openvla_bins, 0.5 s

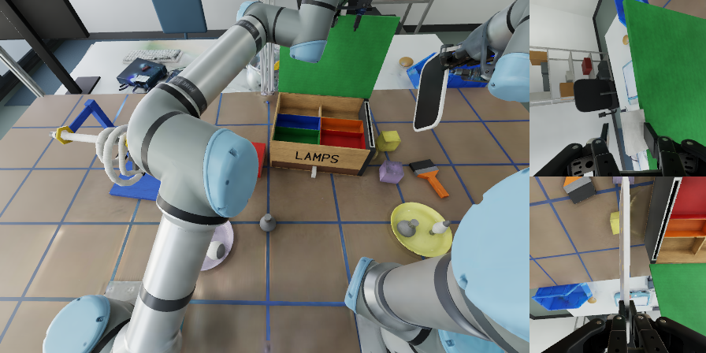R 485 -293 614, 11 -7 99, -99 -11 10, 7. L 223 -514 692, 37 -41 84, -17 85 49, 46. Camera 750, -2 -55 -83

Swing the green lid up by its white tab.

128 128 128 128 128 128 0 125 132 122 128 128 128 131
